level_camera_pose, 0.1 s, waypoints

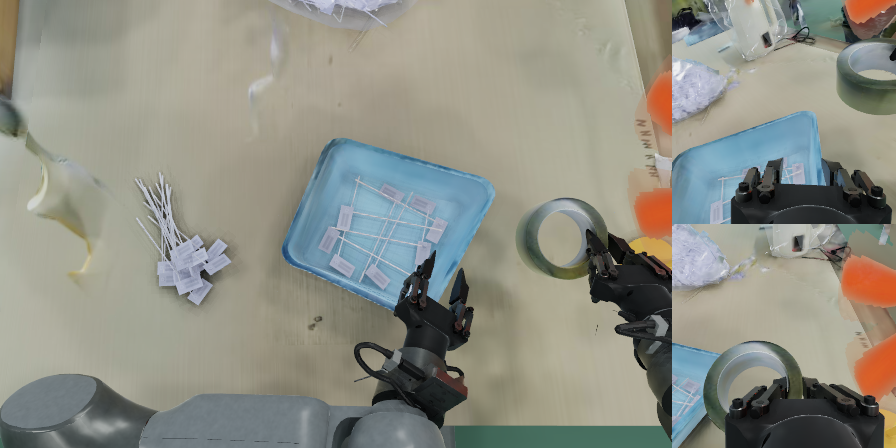R 331 676 154, 0 68 73, 100 0 0, 19. L 144 718 121, 32 55 78, 83 23 -51, 45. Camera 853, -1 97 24, 100 1 0
R583669288500568573600500500019 L536680280532555578583523449045

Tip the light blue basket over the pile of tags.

R583669289499568573600500501000 L539681279532555578583524449044
